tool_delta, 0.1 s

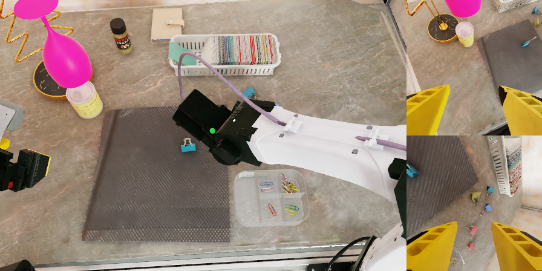R 70 610 324, 19 78 59, 44 -61 66, 54. L -328 537 239, 22 82 53, 93 -1 -37, 79. Camera 703, -1 89 45, 100 1 0

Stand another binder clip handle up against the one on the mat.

R442510513526482451499 L500500500500500500501
